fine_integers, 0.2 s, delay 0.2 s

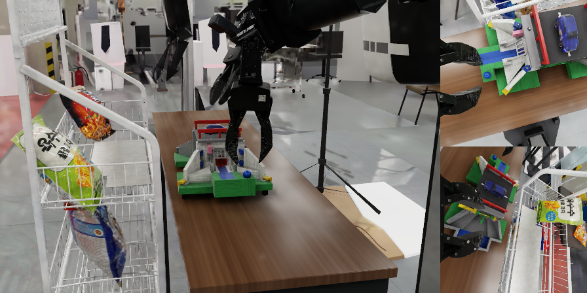R 438 -208 183, 53 33 -78, 28 -94 -20, 48. L 434 109 118, 0 -9 -100, -96 29 -2, 43. Camera 698 1046 438, -20 -94 -29, -98 21 0
43810,-20759,18271,-27087,-2974,-8630,4757,43421,10936,11796,18423,-24743,1090,4341

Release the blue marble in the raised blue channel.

43227,-26622,17999,-26042,-4824,-7522,4752,43523,10171,10318,18181,-26051,-698,4240
